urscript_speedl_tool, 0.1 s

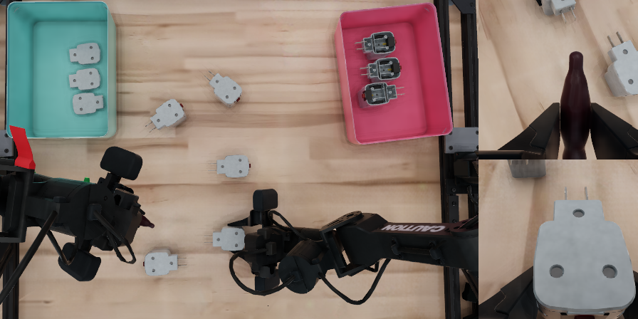R 5 677 -124, -82 57 -2, -2 0 100, 42. L -154 558 -71, 45 86 -24, -36 -8 -93, 16. Camera 700, 2 100 4, 100 -2 0

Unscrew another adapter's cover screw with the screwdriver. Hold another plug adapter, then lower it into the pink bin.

speedl(in_tool([0.000, 0.000, 0.000, 0.00, 0.00, 0.00]), a=5) # right
rq_move(144) # right
speedl(in_tool([0.164, -0.008, -0.014, -0.38, 1.04, 0.49]), a=5) # left
rq_move(224) # left
